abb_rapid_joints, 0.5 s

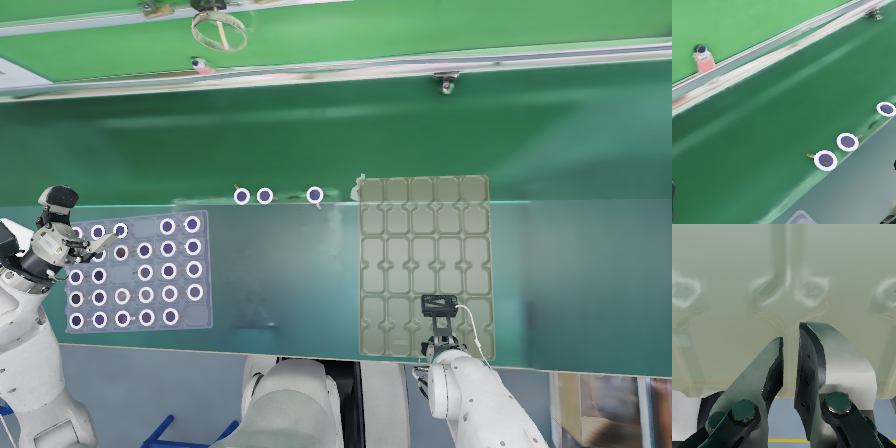R joints -114 66 75 -138 62 12 16, 242 -322 35, 6 0 -100, 1 -100 0, 5. L joints 82 -45 -103 -102 22 -35 -38, 519 312 301, 76 -64 -11, -64 -77 0, 126. Camera 453 -205 835, 6 15 -99, 0 -99 -15
T_ROB_R: MoveAbsJ [-113.7,65.6,74.8,-137.8,62.4,11.8,15.6], vmax, fine, tool0;
T_ROB_R: g_MoveTo 5.1;
T_ROB_L: MoveAbsJ [82.0,-45.1,-102.7,-102.4,22.0,-35.0,-38.4], vmax, fine, tool0;
T_ROB_L: g_MoveTo 126.2;

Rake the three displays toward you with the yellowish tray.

T_ROB_R: MoveAbsJ [-115.4,64.7,73.9,-137.7,61.3,11.8,13.3], vmax, fine, tool0;
T_ROB_R: g_MoveTo 0.0;
